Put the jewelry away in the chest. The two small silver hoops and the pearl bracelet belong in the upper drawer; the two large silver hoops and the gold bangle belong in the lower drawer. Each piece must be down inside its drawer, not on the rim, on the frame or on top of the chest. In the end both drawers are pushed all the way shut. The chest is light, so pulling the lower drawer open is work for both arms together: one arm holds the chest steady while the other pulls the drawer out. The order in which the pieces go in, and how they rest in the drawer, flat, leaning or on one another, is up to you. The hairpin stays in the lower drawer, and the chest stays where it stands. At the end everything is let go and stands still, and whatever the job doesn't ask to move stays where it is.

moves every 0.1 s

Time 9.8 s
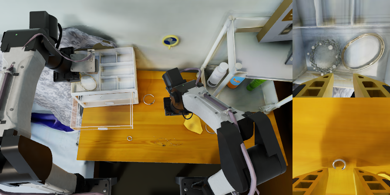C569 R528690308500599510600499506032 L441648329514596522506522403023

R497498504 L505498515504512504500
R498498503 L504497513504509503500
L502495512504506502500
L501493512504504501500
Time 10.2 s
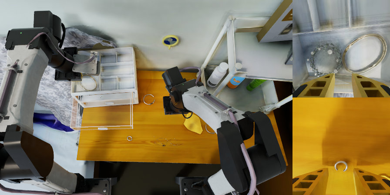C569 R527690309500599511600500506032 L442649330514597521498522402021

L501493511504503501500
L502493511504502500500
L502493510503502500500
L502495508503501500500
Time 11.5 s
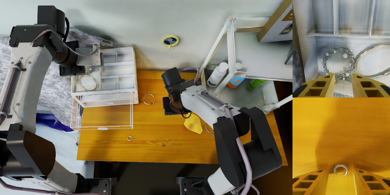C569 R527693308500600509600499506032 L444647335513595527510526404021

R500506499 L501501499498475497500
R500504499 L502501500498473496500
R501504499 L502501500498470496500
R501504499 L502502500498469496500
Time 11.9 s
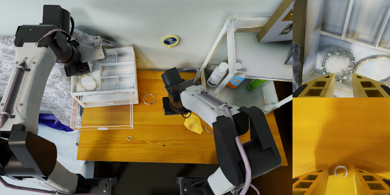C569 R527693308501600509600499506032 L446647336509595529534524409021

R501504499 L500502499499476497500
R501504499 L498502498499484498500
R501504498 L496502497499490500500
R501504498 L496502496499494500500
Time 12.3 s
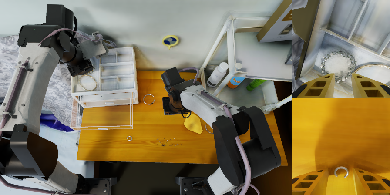C569 R527693309500600509600499506032 L446647336507595530547523415021

R501504498 L497502496499495500500
R501504498 L497502496499496500500
R501504498 L498502496499497500500
R501504498 L498502496
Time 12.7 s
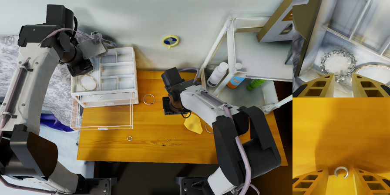C569 R527693309500600509600499506032 L446647336506595530550523416021

R501504498 L499502496
R501504498 L499500497
R501504498 L499498498
R501504498 L499497499
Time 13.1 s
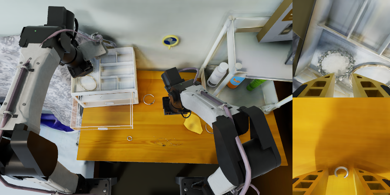C569 R527693309500600509600499506032 L446648335506596528550522416021

R501504498 L499496499
R501504498 L500497500
R501504498 L500498500
R501504498
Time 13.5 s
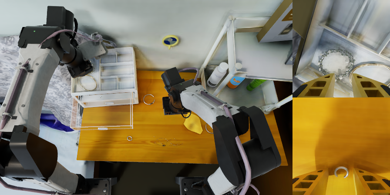C569 R527693309500600509600499506032 L446648335506595529550522417021

R501504498
R501504498
R501504498499501499495 L502500500500496495500
R501504498499501499495 L502500500501492490500
R502504497498501499494 L505501500501488485500
R502504497498501499494 L504501499500485482500
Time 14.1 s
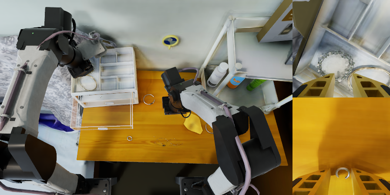C569 R526693309499600509600500507025 L447648336511594531557520420021

R502504497498501499494 L504501498500484480500
R502504496498501499494 L505502498500483480500
R503504496498501499494 L506501498501483479500
R503504495498501499494 L507501498502483479500
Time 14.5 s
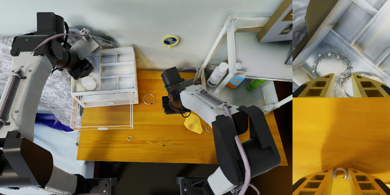C569 R526693309499600509600500507018 L447648336521591536572511431021

R503504495498501499494 L507510499497487484500
R503504495498501499495 L508519501491492489500
R503504495498501499495 L507525503489496493500
R503504495498501499507 L505531504488498495500
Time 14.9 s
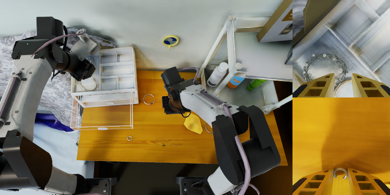C569 R526693309499600509600500507018 L448652335526590534578501437021

R502494496500501500500 L504526504491499496500
R502486497502501501500 L503517504495499497500
R501485498 L504511503497499497500
R501479499503500501500 L503510503497499497500
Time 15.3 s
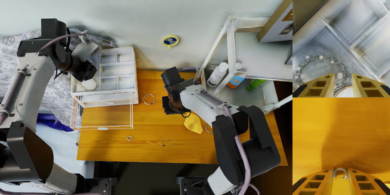C569 R526693309500600509600500507018 L448655336527591531578498438021

R501474499504501501500 L503510502496500497500
R499471503505501502500 L503510502496500497500
R497469506507501503500 L504511502496500497500
R497470508507500503500 L504510502496500498500
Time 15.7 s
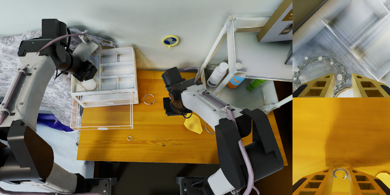C569 R527691307501600506600499507018 L449656336527591530579497438021

R496470508507500503500 L503508502497500498500
R496470509507501503500 L501503501
R496470508507501503500 L501499502
R496472508507501503500
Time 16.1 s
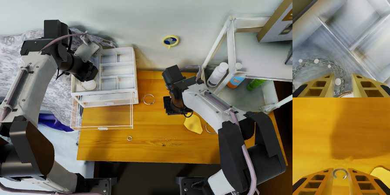C569 R527688307501600506600499507018 L449658336529592528579494438021

R496475508507500503500
R497477508507500503500
R497479507506500503500
R497479507506501502500
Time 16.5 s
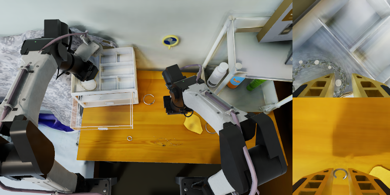C569 R527687307501600506600499507018 L449658336529592528579494438021

R497479507506501502500
R497479507507501503500
R497482507506500502500
R498489504503500501500
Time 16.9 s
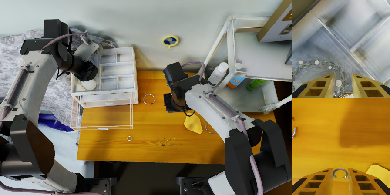C569 R527682309498599512600501507018 L449658336529592528579494438021

R499496501
hold
hold
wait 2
R494489496 L499500500500500500495
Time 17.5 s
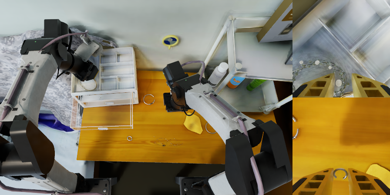C569 R526681308499599511600501507018 L449658336529591528579494438020

R488477492 L499500500500500500495
R481466493 L500500500500500500494
R479461495504502501500 L500500500500500500494
R480464495504502501500 L500500500500500500495
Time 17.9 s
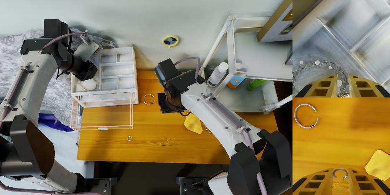C569 R520671304498599510600501509018 L449658336529591528579494438011

R477470495504503501500 L500500500500500500495
R473473495504503502500 L500500500500500500495
R470475495504504503500 L500500499500500500495
R467478496505504503500 L500500499500500500495
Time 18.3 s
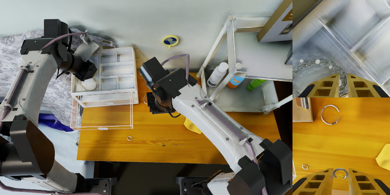C569 R510662302495599513600503509018 L449658336529591528579494438008

R465481497505505504500 L500500499500500500495
R464485496505505503500 L500500500500500500507
R464488497504506503500
R463492497503506502500
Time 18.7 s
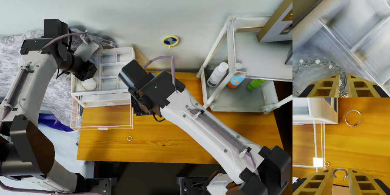C569 R496653299489597520599510508018 L449658336529591528579494438008

R464495498502506501500
R464497498502505500500
R463496498503505501500
R463496499504505501500
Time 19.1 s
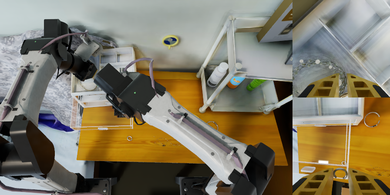C569 R483648297484596524599514507018 L449658336529591528579494438008

R462499499504505501500 L500495501502500501500
R461503500505506501500 L500489501504500501500
R463506501504506501500 L499485502506500501500
R475524506504505501500 L499471505511500501500
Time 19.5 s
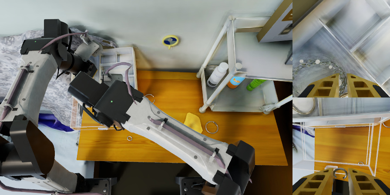C569 R471645295481594529598518506018 L449658336529591528579494438008

R487539512504505501500 L499458507516500502500
R500543510502504497500 L500458506516500502500
R511546505500503494500 L499468504512500501500
R511540507501503496500 L499481502507500501500
